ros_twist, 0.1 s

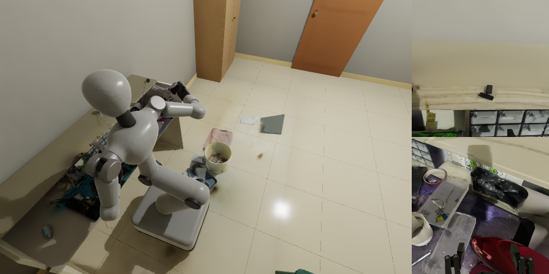R 257 -537 159, 71 38 -59, 48 -88 1, 69. L 430 11 100, 96 -8 -25, -6 -100 7, 69. Camera -610 515 1236, 24 -61 -75, -93 -36 0

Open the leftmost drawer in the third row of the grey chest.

right_twist: {linear: {x: 0.000, y: 0.000, z: 0.000}, angular: {x: 0.00, y: 0.00, z: 0.00}}
right_gripper: {position: 0.069}
left_twist: {linear: {x: 0.002, y: -0.002, z: 0.009}, angular: {x: 0.00, y: 0.00, z: 0.00}}
left_gripper: {position: 0.069}
